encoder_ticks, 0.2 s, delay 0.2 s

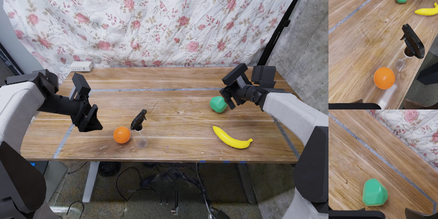R joints -6 110 88 -12 -18 -41, 545 -279 154, 82 23 -53, 48 -76 43, 72. L joints 18 106 100 -70 44 67, 390 283 173, 39 -61 -69, -82 -57 3, 73. Camera 19 23 632, 68 1 -73, 0 -100 -1
1983,3299,3051,1914,1846,1577,72,2255,3252,3188,1253,2553,2808,73

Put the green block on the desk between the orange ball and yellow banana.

1992,3350,3077,1905,1843,1566,72,2255,3231,3192,1257,2559,2797,74
